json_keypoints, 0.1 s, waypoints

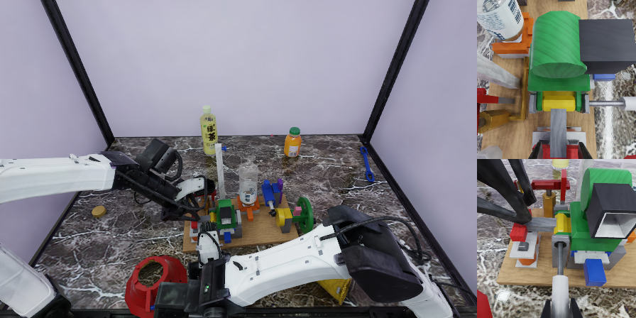R 146 63 77, 88 9 -46, 11 -99 1, 14. L 241 116 106, 7 -60 -80, -99 -12 0, 29. Camera -171 -6 653, 76 1 -65, 0 -100 -1
{"right": {"points": [40.0, 52.2, 132.3, 144.3, 80.2, 77.2, 148.0, 46.5, 77.5]}, "left": {"points": [232.1, 188.0, 201.5, 216.5, 113.5, 105.5, 265.5, 119.4, 105.7]}}

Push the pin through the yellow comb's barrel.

{"right": {"points": [50.8, 53.6, 136.2, 154.5, 74.9, 78.9, 156.8, 55.0, 79.1]}, "left": {"points": [231.3, 187.5, 201.8, 216.2, 113.5, 105.3, 265.7, 119.4, 105.9]}}
